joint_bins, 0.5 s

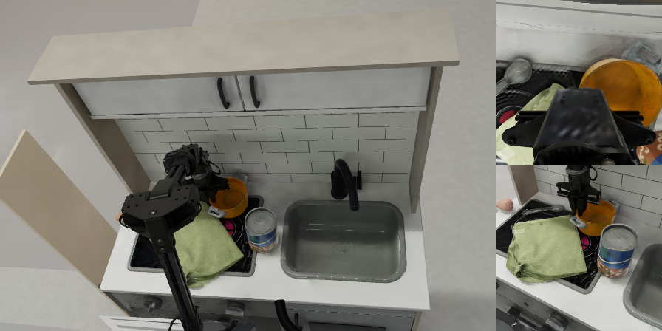R joints 11 22 13 0 52 7, 343 63 98, 4 1 -100, 6 -100 -1, 6. Camera -201 -239 927, 59 21 -78, 12 -98 -18

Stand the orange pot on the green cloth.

125 117 116 126 153 127 0
